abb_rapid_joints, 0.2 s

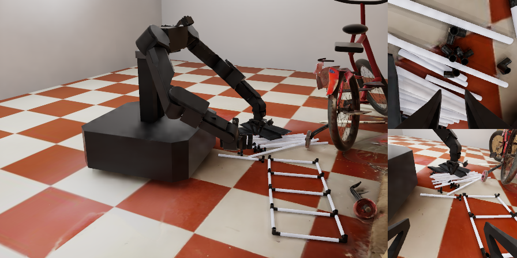R joints -43 37 67 -52 4 57 -57, 533 -185 267, -2 97 -25, 100 4 6, 99. L joints 39 -37 -72 45 63 -19 -51, 531 352 106, -3 -10 -99, -46 -88 10, 31. Torso joints 328. Base. Camera 849 -1698 878, -31 89 -34, 94 34 0
T_ROB_R: MoveAbsJ [-43.2,37.4,66.8,-52.0,4.2,57.2,-57.3], vmax, fine, tool0;
T_ROB_R: g_MoveTo 99.4;
T_ROB_L: MoveAbsJ [39.2,-37.2,-72.2,44.7,63.4,-19.0,-50.6], vmax, fine, tool0;
T_ROB_L: g_MoveTo 31.4;
Set_torso [327.7];
Set_base [0.0,0.0,0.0];

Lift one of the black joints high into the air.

T_ROB_L: MoveAbsJ [38.7,-35.9,-72.3,42.7,63.3,-18.2,-49.9], vmax, fine, tool0;
T_ROB_L: g_MoveTo 31.8;
Set_base [-0.2,0.1,0.0];
